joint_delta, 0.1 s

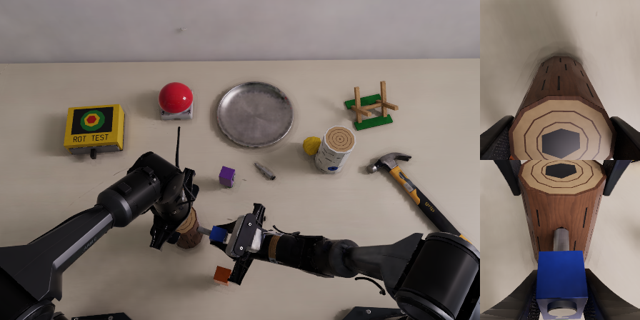R joints 45 103 -30 -25 -38 10, 197 44 84, 30 80 -52, 94 -34 1, 28. L joints -37 95 -61 -3 62 -105, 228 126 116, -1 -1 -100, 94 -35 0, 70. Camera 1 1 876, 43 0 -90, -2 -100 0

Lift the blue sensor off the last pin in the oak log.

R502483499498510507489 L500500507504493502480
